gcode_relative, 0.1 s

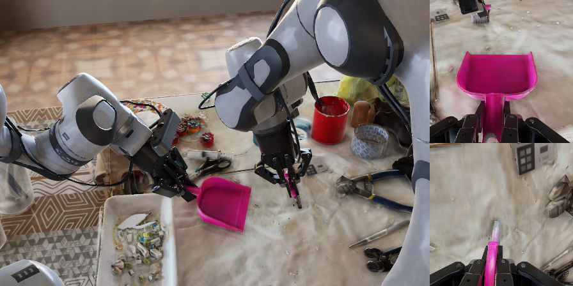R 473 -236 48, -29 -31 -91, -13 -92 36, 11. L 511 -10 42, -24 -63 -74, -94 35 0, 27. Camera -349 82 887, 76 -13 -63, -17 -99 0

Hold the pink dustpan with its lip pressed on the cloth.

T1 G91 G1 X0.3 Y2.9 Z-0.1 A0.0 B0.0 C0.0 S0.3
T2 G91 G1 X0.0 Y0.0 Z0.0 A0.0 B0.0 C0.0 S0.3
